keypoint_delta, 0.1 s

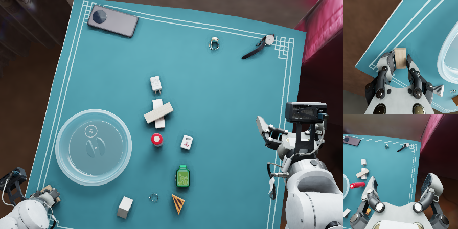R 261 683 107, 2 61 80, 100 0 -2, 121. L -370 932 -92, -15 97 18, 80 1 60, 29. Camera 948, 0 99 16, 100 0 0

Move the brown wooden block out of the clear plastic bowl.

L500500500511500511487500494
